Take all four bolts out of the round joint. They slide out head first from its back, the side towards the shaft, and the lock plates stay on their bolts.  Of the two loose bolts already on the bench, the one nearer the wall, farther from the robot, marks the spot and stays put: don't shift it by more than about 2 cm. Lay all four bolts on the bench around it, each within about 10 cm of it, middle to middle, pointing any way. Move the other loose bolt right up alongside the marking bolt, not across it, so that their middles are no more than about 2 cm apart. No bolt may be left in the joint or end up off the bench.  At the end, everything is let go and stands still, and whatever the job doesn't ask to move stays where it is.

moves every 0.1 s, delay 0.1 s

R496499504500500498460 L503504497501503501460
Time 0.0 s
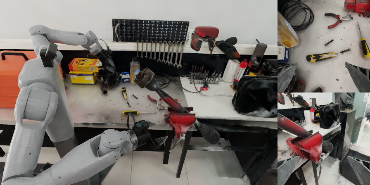C536 R529644379580529552554503416082e408643313 L459644516555584504505502400083e347586524

R492498509501500496460 L506508495501505502460
R489499512501500495460 L507510492501506503460
R491500510501500496470 L506509493501506503468
R490500510501500495482 L507509493501507503480
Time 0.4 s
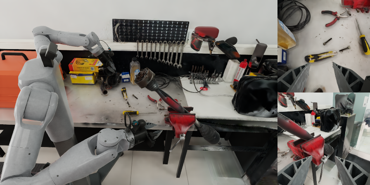C536 R526643383582524552554500416033e405644314 L461647515552585502498504400033e351588526

R490499510501500494493 L507509493502508503492e516504508
R489500512502500494500 L508510492502509504500e517506508
R491500510502500494500 L505510493502508504500
R490500510501500494500 L507510493501508503500
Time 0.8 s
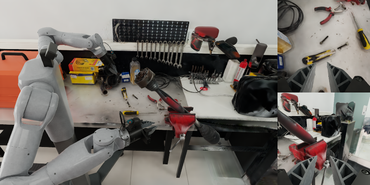C536 R523642387584515552553496416021e401645315 L464650512549587500486507401019e357590529

R489500510501501494500 L506511493502509504500
R488500511502500494500 L505514492502509505500
R490500510502500495500 L503513493501508505500
R491500509501500494500 L504514493501508505500e520476501
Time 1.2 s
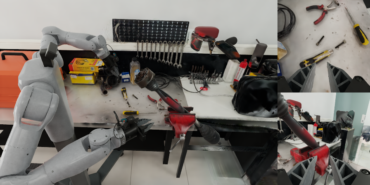C536 R519641391585506552552492415021e398646317 L467653510545589497474509404019e363588530

R490499510501500493500 L505513494502508505500e525459496
R489500511502500494500 L504514495504509506500
R490500510502500495500 L503512496503508505500
R491500510501501494500 L504511495503508505500e527467490
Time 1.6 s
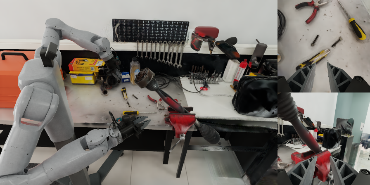C536 R516640394585497552551488415021e395647319 L469657507539592494462510408019e372576529

R490499510501501494500 L505510495503508505500e530465488
R489499511502500494500 L504511496504509505500
R491499509502500494500 L504510496503508504500
R492501509501500494500 L505510494502508504500
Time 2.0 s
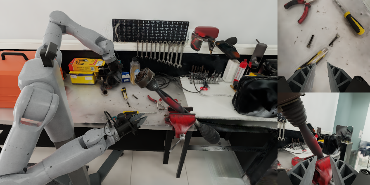C536 R512639399585488551549484415021e393648321 L471661504533594493451511413019e382566526

R491500510501500494500 L506510494502509504500e528485489
R491498511502500494500 L506511494503509504500e529486488
R492499509502501494500 L504510497504508504500
R493499509501501494500 L505510494503508504500
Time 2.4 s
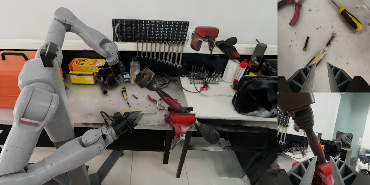C536 R508638403583479551548480414021e391650324 L473665502527596492441511420019e392561522

R492498510501500494500 L506510493502508504500
R492497511502500493500 L507511493502509504500
R493498510502500494500 L506509495502508504500
R493498510502500494500 L505509494503508504500
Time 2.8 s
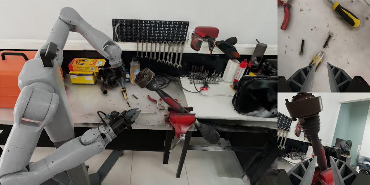C536 R505636407581470551545477414021e390652327 L476668499521597492431509428019e401560519

R493497511502501493500 L506510493503509504500
R493497512502501493500 L506511492502510504500
R494497510501500495500 L506509494502508503500
R495496510501500494500 L506509494502507504500
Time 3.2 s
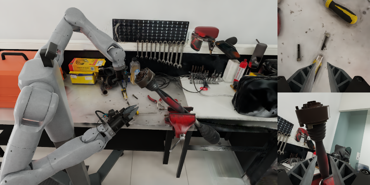C536 R502635411578461550542474413021e390655331 L478672497515599494422508438019e409560515

R495495511502500493500 L506510493502508504500
R495496512502500494500 L507510493503509504500
R496496510501501494500 L505509494502508503500
R497495509501501494500 L506508494502508503500
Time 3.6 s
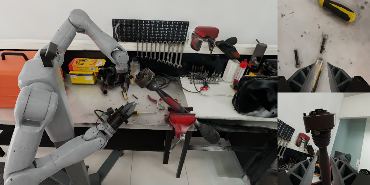C536 R499633416574454549540471413021e391658335 L480676494509599495415506447019e417560511

R499495509502500495500 L504508495502507503500
R499496508502500496500 L505507494502506503500
R499496507501500496500 L504506495501505502500
R499496507501500496500 L504506496501505502500
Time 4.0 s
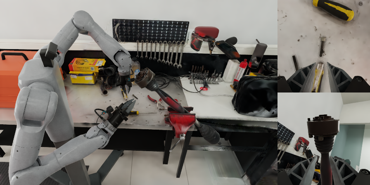C536 R498631419570448548537469412021e393660338 L482678493505600497411503455019e422562508

R500496506501500496500 L502506497501504502500
R500498505 L503504497501504501500
R501498504500500498500 L502503497501503501500
R501497504 L502503496
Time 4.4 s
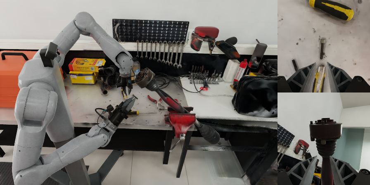C536 R498630421568444548536468412021e394662341 L483680492503600499408502460019e426563505

R501497503501501499500 L502504496500502501500
R501497504501500499500 L502504497
R502498504501500499500 L502504498500502501500
R501497503 L502503498
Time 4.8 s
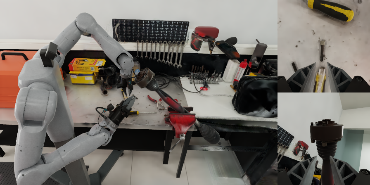C536 R499629422567443547535468412021e395663342 L484681490502600499407501462019e427564504

R501498503500500498500 L503503497501502501500
R501497503 L502503497
R502497503 L502503497501502501500
R501497504501500499500 L502503498
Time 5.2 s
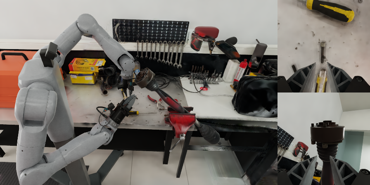C536 R499628423566442547534467412021e396664343 L484682490501600500407501464019e429564503

R501497504 L502503497500502501500
R502498504500500498500 L502504497
R501498503 L502503497
L501502498
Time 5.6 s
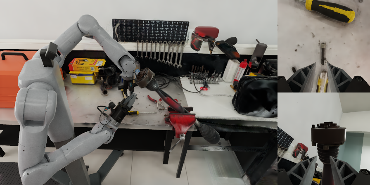C536 R500627425565440547534467412021e397664345 L485684489500600500406500466019e431565502

hold
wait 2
L501506497500501500500
L501511495
L500514494
